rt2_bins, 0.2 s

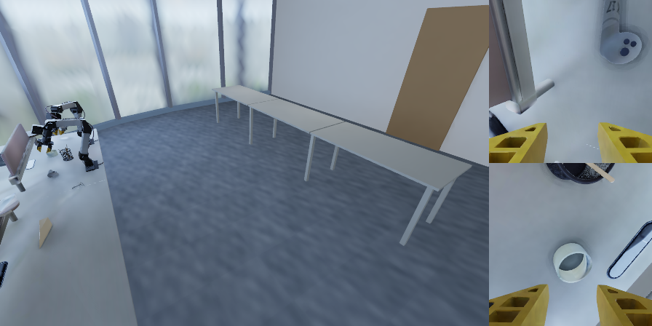R 184 -89 228, 27 18 -95, 76 57 32, 33. L 260 344 250, 47 0 -88, -88 0 -47, 33. Camera -226 2663 1129, -47 -73 -51, -84 54 0

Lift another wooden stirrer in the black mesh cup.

0 135 108 129 129 125 115 165 128 128 128 128 128 128 165
